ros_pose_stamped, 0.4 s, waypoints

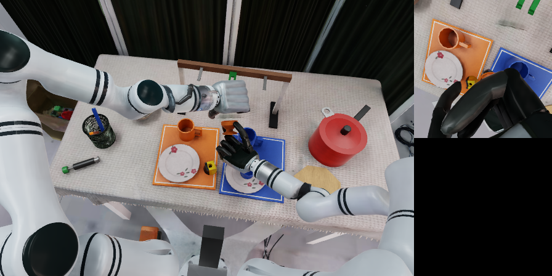R 408 -7 172, 81 20 55, 36 58 -73, 48, tips -25 95 122, -41 134 137, -37 79 86, -44 88 62, -63 86 55. L 419 11 211, 5 13 -99, 39 -91 -10, 67, tips 8 84 128, 25 139 144, 24 83 82, 40 84 70, 57 81 61. Camera 5 1 834, 47 7 -88, 15 -99 0
right_pose: {position: {x: 0.4084, y: -0.0072, z: 0.1718}, orientation: {x: -0.290, y: 0.372, z: -0.357, w: 0.806}}
right_gripper: {position: 0.0482}
right_thumb: {thumb_x: -0.0249, thumb_y: 0.0949, thumb_z: 0.1218}
right_index: {index_x: -0.0406, index_y: 0.1339, index_z: 0.1371}
right_middle: {middle_x: -0.0369, middle_y: 0.0789, middle_z: 0.0861}
right_ring: {ring_x: -0.0442, ring_y: 0.0876, ring_z: 0.0620}
right_little: {little_x: -0.0633, little_y: 0.0858, little_z: 0.0548}
left_pose: {position: {x: 0.4193, y: 0.0112, z: 0.2109}, orientation: {x: -0.977, y: -0.198, z: -0.038, w: 0.061}}
left_gripper: {position: 0.0671}
left_thumb: {thumb_x: 0.0079, thumb_y: 0.0841, thumb_z: 0.1276}
left_index: {index_x: 0.0246, index_y: 0.1393, index_z: 0.1444}
left_middle: {middle_x: 0.0242, middle_y: 0.0832, middle_z: 0.0817}
left_ring: {ring_x: 0.0399, ring_y: 0.0839, ring_z: 0.0699}
left_little: {little_x: 0.0571, little_y: 0.0814, little_z: 0.0608}

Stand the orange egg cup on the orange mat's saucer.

right_pose: {position: {x: 0.4161, y: 0.0048, z: 0.1729}, orientation: {x: -0.304, y: 0.347, z: -0.364, w: 0.809}}
right_gripper: {position: 0.0000}
right_thumb: {thumb_x: -0.0250, thumb_y: 0.0947, thumb_z: 0.1220}
right_index: {index_x: -0.0406, index_y: 0.1338, index_z: 0.1371}
left_pose: {position: {x: 0.4192, y: 0.0113, z: 0.2107}, orientation: {x: -0.978, y: -0.198, z: -0.038, w: 0.061}}
left_gripper: {position: 0.0669}
left_thumb: {thumb_x: 0.0077, thumb_y: 0.0848, thumb_z: 0.1269}
left_index: {index_x: 0.0246, index_y: 0.1391, index_z: 0.1444}
left_middle: {middle_x: 0.0241, middle_y: 0.0832, middle_z: 0.0816}
